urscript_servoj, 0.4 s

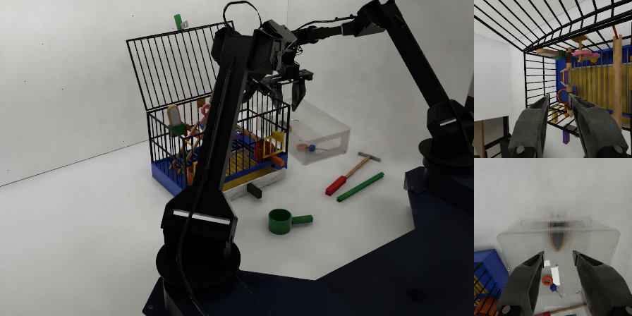R joints -3 49 -29 -2 72 6, 542 -312 71, -2 -2 -100, -12 -99 2, 44. L joints -50 45 -36 41 98 -44, 419 -3 210, 34 60 -72, 1 -77 -64, 28. Camera -485 553 668, 72 -48 -50, -56 -83 0
servoj([-0.0453, 0.8549, -0.5136, -0.0344, 1.2539, 0.1060]) # right
rq_move(93) # right
servoj([-0.8738, 0.7853, -0.6347, 0.7168, 1.7121, -0.7760]) # left
rq_move(150) # left

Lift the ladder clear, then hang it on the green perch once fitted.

rq_move(90) # right
servoj([-0.8714, 0.7773, -0.6117, 0.7237, 1.7033, -0.7912]) # left
rq_move(155) # left
